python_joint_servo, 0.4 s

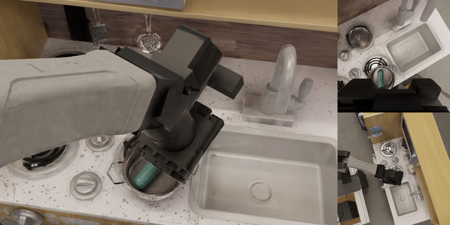R joints -27 98 59 -29 2 1, 297 -160 92, 32 -21 -93, -49 -87 3, 33. Camera 2 -198 645, 59 9 -80, 15 -99 0
arm.servo_j([-0.478, 1.706, 1.038, -0.513, 0.039, 0.018])
arm.gripper.move(0.033)

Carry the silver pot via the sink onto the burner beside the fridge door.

arm.servo_j([-0.488, 1.715, 1.072, -0.566, 0.021, 0.005])
